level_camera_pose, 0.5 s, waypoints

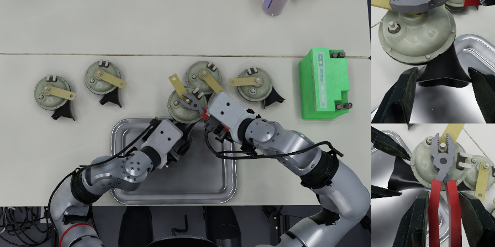R 62 762 154, -58 71 41, 56 -1 83, 30. L -7 810 128, 55 60 59, 73 0 -68, 54. Camera 915, 1 98 18, 100 -1 0
R516691288442571541556499583030 L498702282555560559573500432054

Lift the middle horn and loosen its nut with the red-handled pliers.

R517690292434570525535499594000 L495702284569560541551500414013
